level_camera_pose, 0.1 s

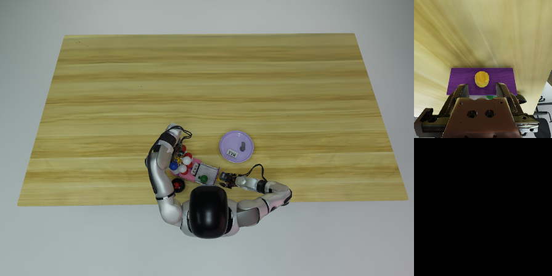R 57 1174 210, -62 75 23, -35 0 -94, 38. L -158 996 296, -3 99 -16, 93 -3 -36, 21. Camera 1230, -2 93 36, 100 2 0
R514794302438575523465500406038 L460749324497599484593497464021

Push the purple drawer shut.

L460754324496599483593497463020
